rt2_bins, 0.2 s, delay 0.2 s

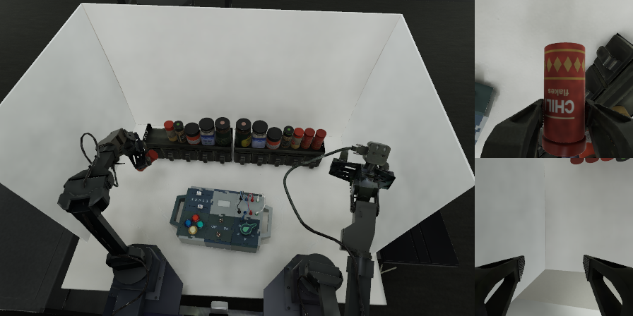R 273 -370 462, 92 -24 -31, 25 97 0, 66. L 402 342 176, 18 -17 -97, 90 43 9, 40. Camera -161 -48 1096, 54 3 -84, 5 -100 0

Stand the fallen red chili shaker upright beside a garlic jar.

0 128 128 128 128 128 128 0 168 131 137 81 104 141 255
